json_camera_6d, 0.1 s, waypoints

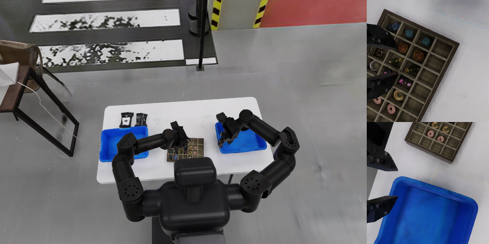R 262 143 1399, 1 49 87, 91 -36 19, 50. L -17 195 1496, 0 49 87, 92 -34 20, 48. Camera 1437, 0 -50 -87
{"right": {"position": [0.262, 0.143, 1.399], "rotation": [-0.405, -0.795, 0.453, 0.914, -0.355, 0.194], "gripper": 0.050}, "left": {"position": [-0.017, 0.195, 1.496], "rotation": [-0.394, -0.799, 0.454, 0.919, -0.341, 0.198], "gripper": 0.048}}

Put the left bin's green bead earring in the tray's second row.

{"right": {"position": [0.263, 0.144, 1.398], "rotation": [-0.406, -0.794, 0.453, 0.914, -0.356, 0.195], "gripper": 0.051}, "left": {"position": [-0.017, 0.194, 1.496], "rotation": [-0.396, -0.799, 0.452, 0.918, -0.343, 0.199], "gripper": 0.051}}
